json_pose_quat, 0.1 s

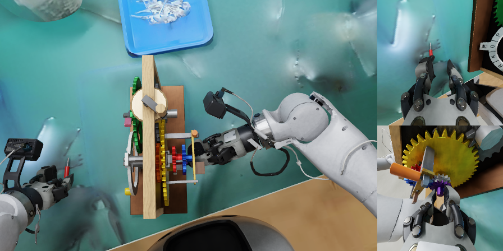R 302 -24 126, -6 98 -19, 53 -13 -84, 18. L 352 261 77, 32 -36 -88, -33 -91 25, 27. Camera 233 5 946, 17 -5 -98, -30 -96 0
{"right": {"position": [0.302, -0.024, 0.126], "rotation": [0.617, -0.737, -0.231, -0.151], "gripper": 0.018}, "left": {"position": [0.352, 0.261, 0.077], "rotation": [0.158, 0.958, -0.143, 0.191], "gripper": 0.027}}

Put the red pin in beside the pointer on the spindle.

{"right": {"gripper": 0.014}, "left": {"position": [0.353, 0.271, 0.070], "rotation": [0.077, 0.964, -0.164, 0.193]}}
